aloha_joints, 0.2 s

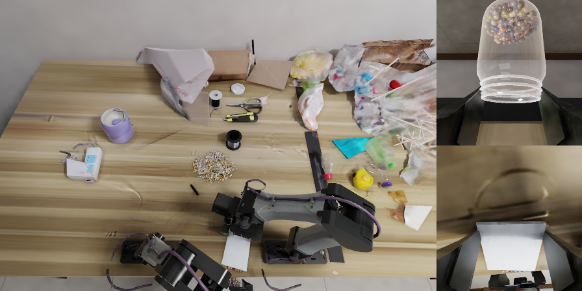R joints 68 79 36 -46 7 82, 57 -56 14, 12 -3 -99, -25 -97 0, 76. L joints -124 122 62 -41 -16 55, -87 -29 -54, 34 1 -94, 0 100 1, 66. Camera -165 36 926, 54 -2 -84, 0 -100 2
[-2.164, 2.126, 1.079, -0.724, -0.281, 0.954, 0.76, 1.189, 1.370, 0.625, -0.808, 0.124, 1.438, 0.88]

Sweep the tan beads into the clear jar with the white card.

[-2.164, 2.126, 1.079, -0.724, -0.281, 0.954, 0.58, 1.289, 1.355, 0.632, -0.860, 0.165, 1.593, 0.69]
